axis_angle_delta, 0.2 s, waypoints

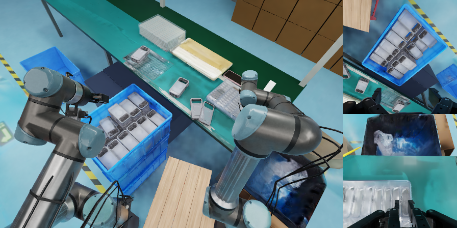R 545 -420 68, -23 -24 -94, -73 68 1, 20. L 373 356 420, 48 -2 -88, 2 100 -1, 88. Camera -82 48 1039, 55 0 -84, 3 -100 3

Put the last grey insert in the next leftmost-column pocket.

right position: -1.5 -0.7 -0.2; rotation: -1.00 0.06 0.05 0.4; gripper: 2.0
left position: 0.0 0.0 0.0; gripper: 8.8
